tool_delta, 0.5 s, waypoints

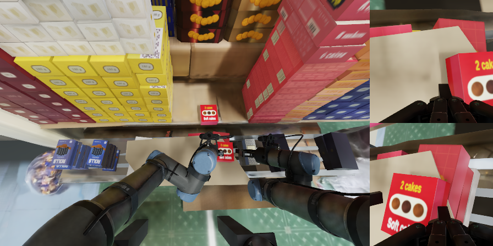R 295 761 152, -52 80 31, 85 50 15, 0. L 155 762 155, 27 91 31, 96 -24 -13, 0. Camera 1294, 2 93 38, 100 -2 0

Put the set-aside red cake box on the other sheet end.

R586428489474514489501 L579457437492516500499
